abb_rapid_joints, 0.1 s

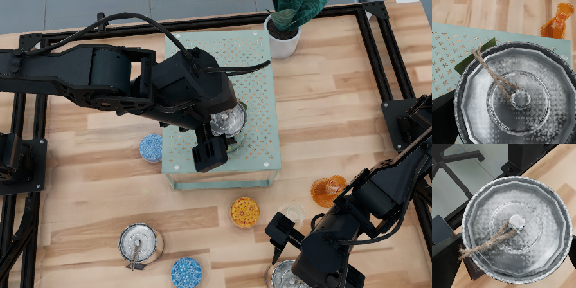R joints 38 103 60 -9 -7 -5, -283 -115 76, -45 42 -79, 68 73 0, 80. L joints -5 98 88 -39 -6 -8, -18 -11 217, 6 -63 -78, -100 -9 0, 74. Camera -263 24 775, 35 -2 -94, -10 -99 -2
T_ROB_R: MoveAbsJ [38.3,103.0,59.8,-8.8,-7.1,-5.4], vmax, fine, tool0;
T_ROB_R: g_MoveTo 80.4;
T_ROB_L: MoveAbsJ [-5.3,97.9,87.9,-39.3,-6.3,-7.9], vmax, fine, tool0;
T_ROB_L: g_MoveTo 74.1;

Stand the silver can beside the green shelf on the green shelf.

T_ROB_R: MoveAbsJ [38.8,106.6,61.4,-6.7,-6.8,-5.2], vmax, fine, tool0;
T_ROB_L: MoveAbsJ [-5.2,98.1,87.5,-39.2,-6.3,-8.3], vmax, fine, tool0;
T_ROB_L: g_MoveTo 33.3;
